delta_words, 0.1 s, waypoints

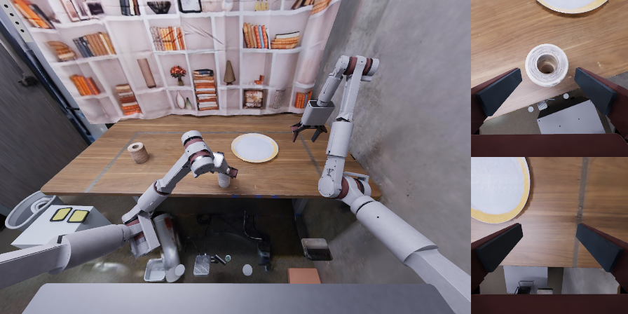R 298 417 577, -1 98 21, 100 1 1, 78. L -51 495 451, 16 88 46, 94 0 -33, 78. Base. Head 0 42. Camera 568, 0 66 75, 100 0 0

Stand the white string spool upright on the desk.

R right 0 tipaway 0 L down 1 away 1 tipaway 0 B500500500 E500499
